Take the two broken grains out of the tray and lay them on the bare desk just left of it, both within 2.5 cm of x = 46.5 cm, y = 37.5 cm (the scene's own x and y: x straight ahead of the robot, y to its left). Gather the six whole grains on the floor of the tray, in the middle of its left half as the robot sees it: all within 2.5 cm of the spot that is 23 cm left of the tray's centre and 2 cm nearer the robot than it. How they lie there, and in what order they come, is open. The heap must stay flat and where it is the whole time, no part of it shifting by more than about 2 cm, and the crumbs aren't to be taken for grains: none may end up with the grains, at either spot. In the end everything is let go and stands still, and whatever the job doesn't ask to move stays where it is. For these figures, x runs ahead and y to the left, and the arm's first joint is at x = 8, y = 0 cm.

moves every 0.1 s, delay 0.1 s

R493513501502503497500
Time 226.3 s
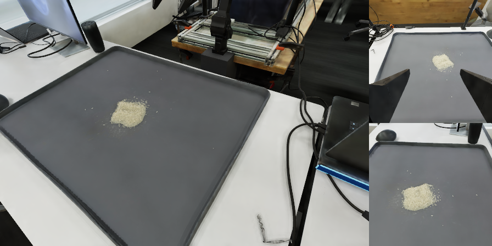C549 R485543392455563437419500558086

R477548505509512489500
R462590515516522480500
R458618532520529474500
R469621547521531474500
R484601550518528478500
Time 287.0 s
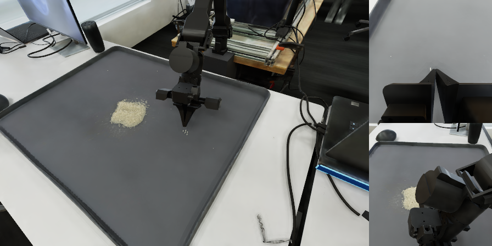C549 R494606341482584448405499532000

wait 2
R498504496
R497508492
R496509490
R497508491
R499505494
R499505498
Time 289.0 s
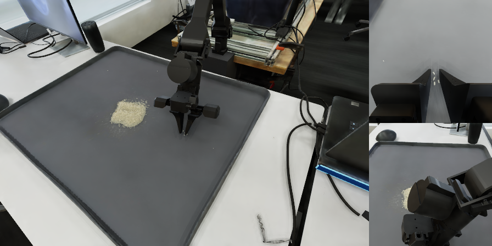C549 R493609338482584448405499532013

R503487508
R503487508
R502488508
R502494504
R501498501
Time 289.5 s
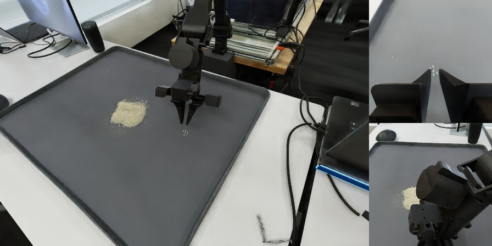C549 R494604341482583448405499532013

hold
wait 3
R493501502500503499500
R475501507501510497500
R450502516502520496500
R427501529503531494500
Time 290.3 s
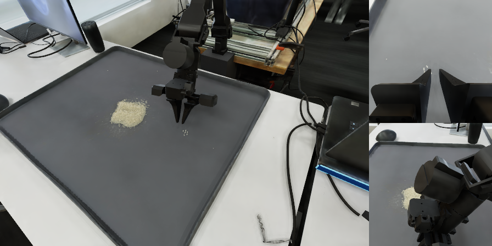C549 R488604343479584451409501541013

R411502542504539493500
R402501557503545492500
R400502574503549493500
R403502589503552493500
R412501598502552494500
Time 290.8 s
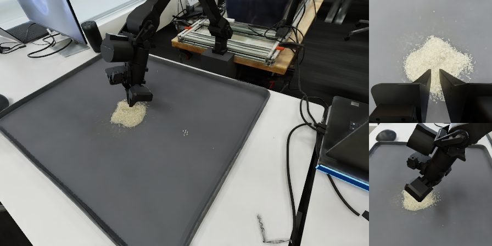C549 R442605370463590479460505592013

R425500605502551495500
R440499605502547497500
R455499598502542498500
R469499584501535499500
R481499563500527499500
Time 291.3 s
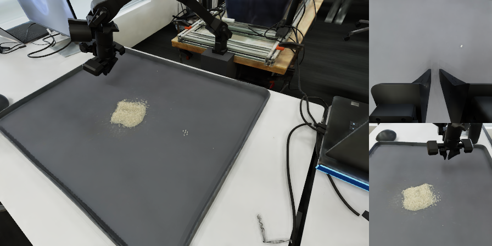C549 R410606420466593514540501592013

R491500539501516499500
R497499514500506500500
R499499502
hold
R500498499
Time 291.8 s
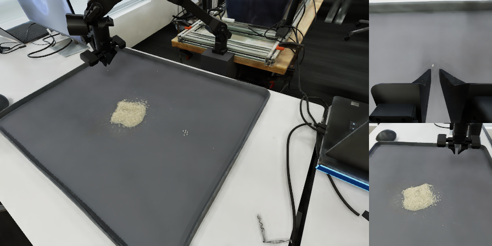C549 R407606434471593521558500582013

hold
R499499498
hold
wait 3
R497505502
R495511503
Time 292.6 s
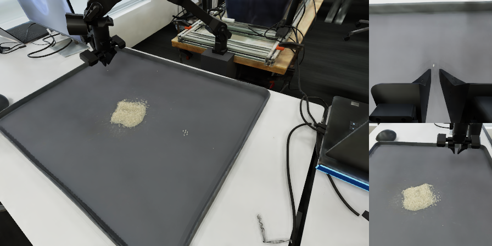C549 R407605434470593521558500582013

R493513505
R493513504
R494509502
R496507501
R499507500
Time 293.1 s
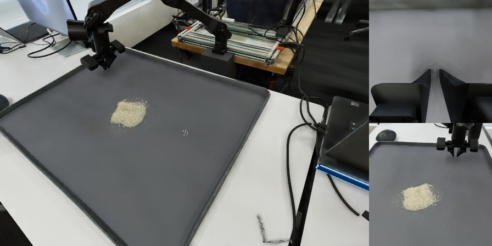C549 R404611435471593521558500582013

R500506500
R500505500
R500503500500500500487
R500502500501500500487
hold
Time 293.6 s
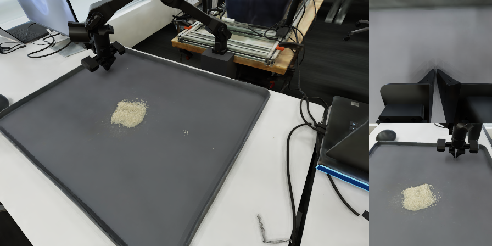C549 R404613436470593521558500582001

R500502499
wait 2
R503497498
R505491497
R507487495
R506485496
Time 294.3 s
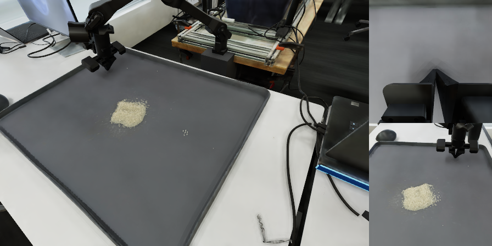C549 R405611435471593521557499582000

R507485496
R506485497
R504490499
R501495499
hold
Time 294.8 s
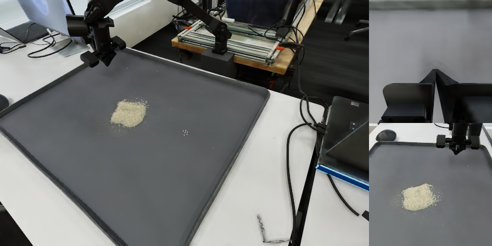C549 R407606433471593521557499582000

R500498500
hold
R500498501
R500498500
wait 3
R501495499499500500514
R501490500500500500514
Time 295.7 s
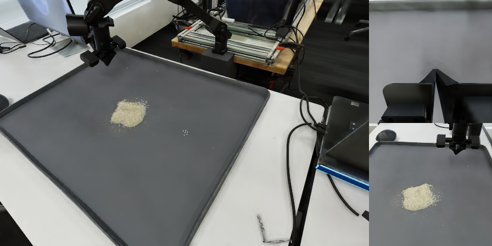C549 R408605433470593521557499582000

R501492499500500500512
R501497500
hold
hold
hold
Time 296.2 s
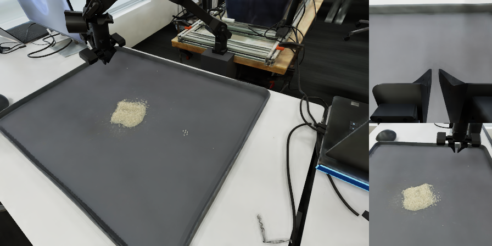C549 R408603433470593521557499582011

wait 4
R510504503496504496500
R537513510487512487500
R560516514481520479500
R555512511484518481500
R526504504492510491500
R505500500498502499500
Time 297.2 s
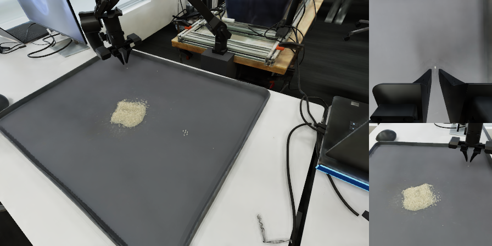C549 R427607437496600505575499566011

hold
hold
hold
hold
R499505501
R498510502
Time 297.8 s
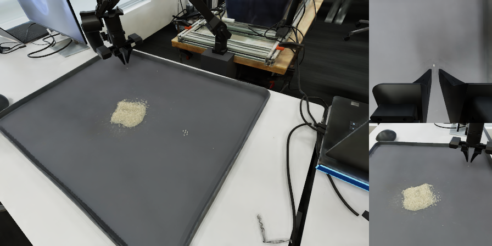C549 R427607437496600504575500566011

R497512503
R497510502
R498509501
R499508501
R500508500
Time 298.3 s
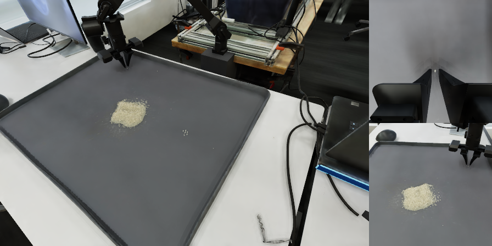C549 R426612438496600504575500566011

R500506500
R500504500500500499488
R500501501500500500488
hold
hold
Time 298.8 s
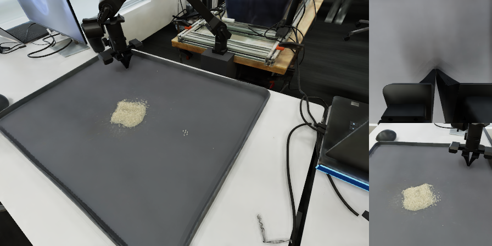C549 R426613438496600504575500566000

hold
hold
R501495498
R503490496
R503486497
R502484497
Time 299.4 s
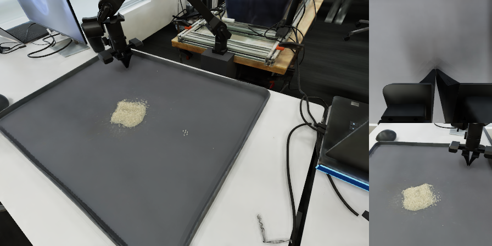C549 R427611437496600504575500566000

R502486497
R501491499
R500497500
R500499501
hold
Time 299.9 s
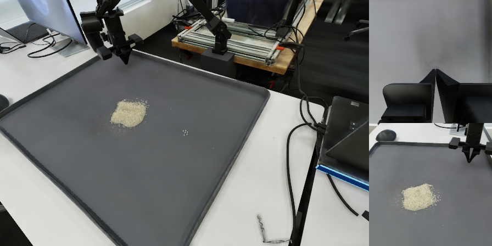C549 R428607436496600504575500566000

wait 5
R501500496500498500500
R502500484500493500500
R505500467500486500500
R510499449500478501500
R517499435500472502500
R525499424500467502500
R535499415499462502500
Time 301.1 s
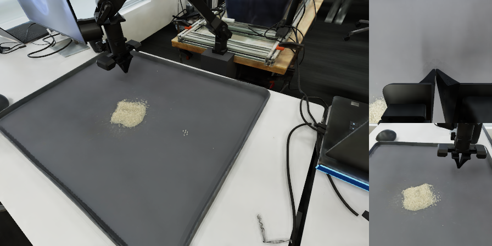C549 R433607414493600502549501587000

R546498409499459503500
R559498406499456503500
R572498406499453503500
R584498411499451504500
R596497417499451504500
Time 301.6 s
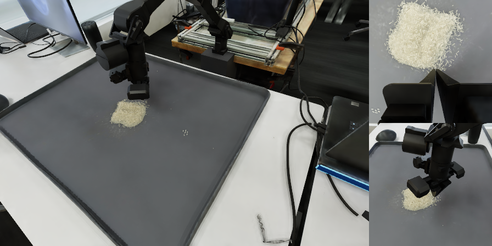C549 R461606369490599493476504597000

R603497428498452504500
R610497439498452504500
R612498452498454504500
R610498464498457504500
R605498476498460503500
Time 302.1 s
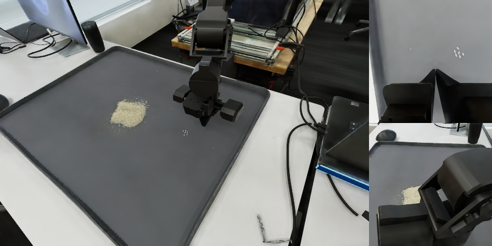C549 R514605338494598483412503548000

R596498485497464503500
R583498493497470503500
R568499499498476502500
R550500501499482501500
R528500501499489501500
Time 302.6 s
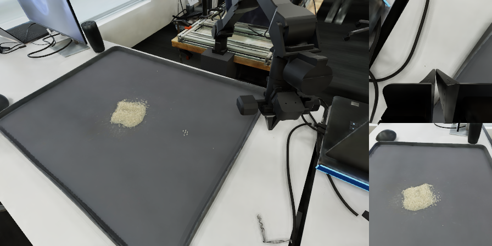C549 R558604333502597477400500494000

R511500500499496501500
hold
hold
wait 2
R500505499
R499509498
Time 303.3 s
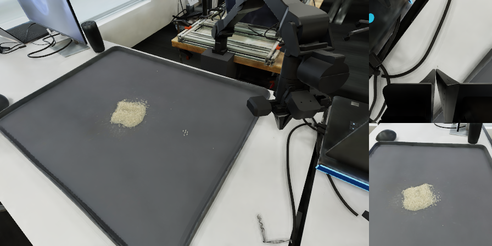C549 R561604333502597477401500490000

R501513498
R500512498
R500510498
R500509499
R501507500
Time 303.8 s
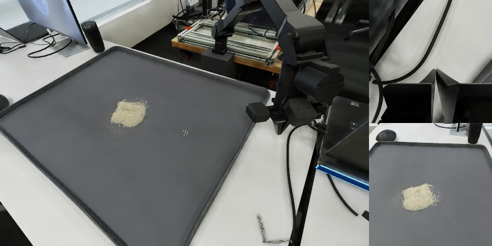C549 R561609332502597476401500490000

R501506499
R500506500
R501506501501499500514
R501503500501500500514
R500499499500500500512
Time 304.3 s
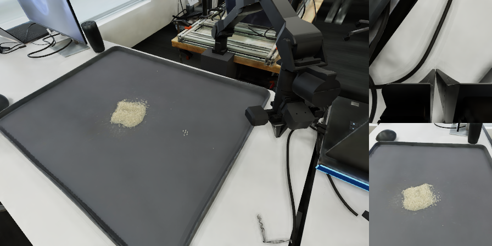C549 R561612332502597477401500490017

hold
hold
hold
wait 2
R499496503
R500490507
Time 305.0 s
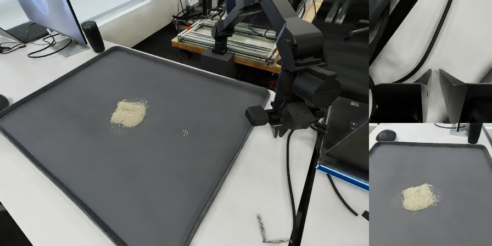C549 R561612332502597477401500490012

R498487508
R499488507
R499493504
R500498502
hold
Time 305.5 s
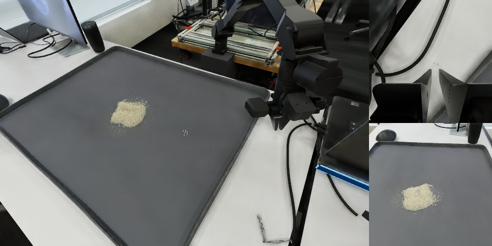C549 R561607335502597477401500490012

hold
hold
hold
R500494501500500500540
R499488501500500500540
R499483501500500500540
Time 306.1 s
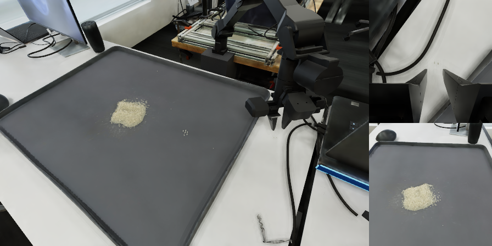C549 R561606335502597477401500490036

R500484501500500500539
R499485501500500500526
R500485501500500500508
R500485501
R500486501
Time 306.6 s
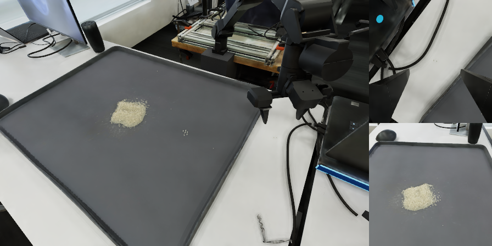C549 R561598335502597477401500490086

R500493501
R499498500
hold
hold
hold
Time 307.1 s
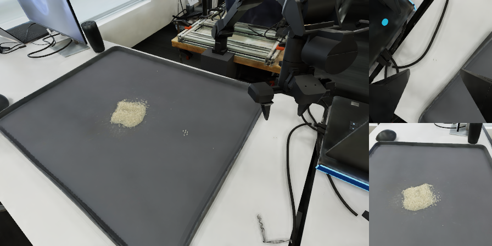C549 R561595336502597477401500490085

hold
hold
hold
hold
hold
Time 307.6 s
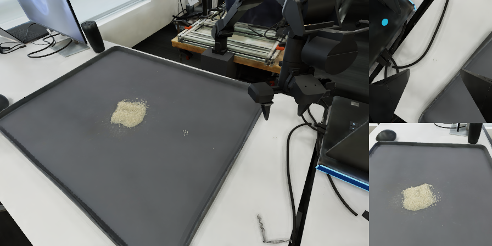C549 R561595336502597477401500490085

hold
hold
hold
hold
hold
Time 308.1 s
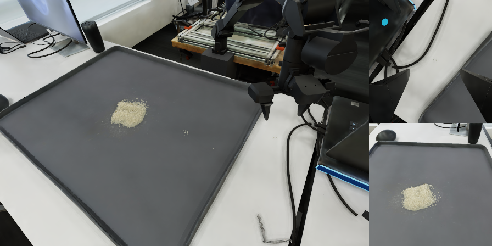C549 R561595336502597477401500490085

done
